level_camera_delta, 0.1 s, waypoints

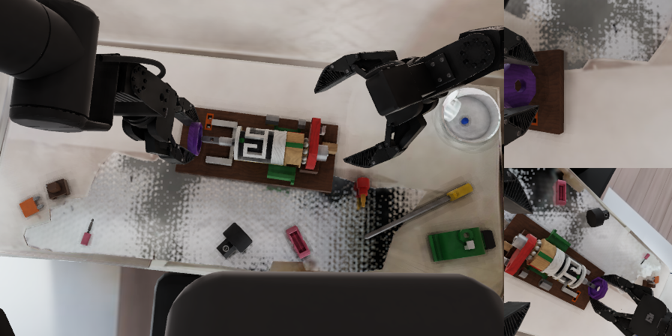R 107 695 212, -59 79 -13, -38 -14 91, 100. L -104 803 219, 30 95 -3, 12 0 99, 51. Camera 855, 0 98 21, 100 0 0

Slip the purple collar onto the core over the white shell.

R499500500501499500499 L507500500500500500457
